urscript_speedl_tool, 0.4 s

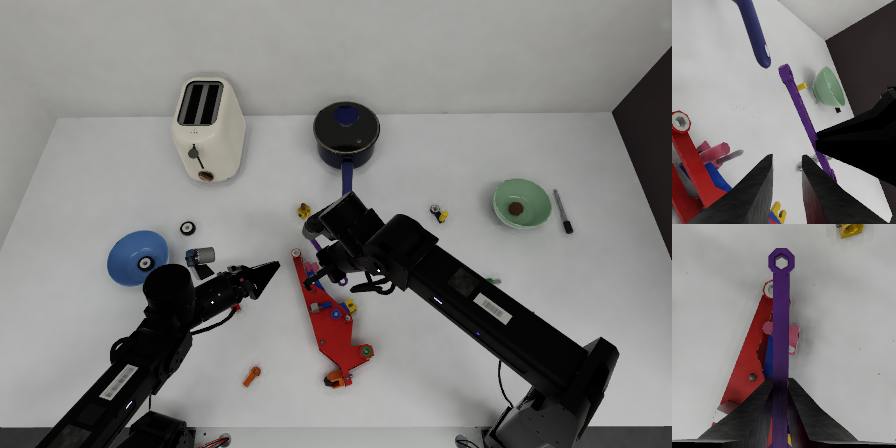R -17 659 250, -39 89 25, 77 16 61, 9. L -120 645 233, 76 28 58, 51 -81 -28, 14. Camera 805, -1 90 44, 100 1 0

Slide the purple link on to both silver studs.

speedl(in_tool([-0.123, -0.033, 0.071, -0.42, -0.30, 0.20]), a=5) # right
rq_move(255) # right
speedl(in_tool([-0.100, 0.036, -0.133, 0.24, 0.00, 1.25]), a=5) # left
rq_move(215) # left
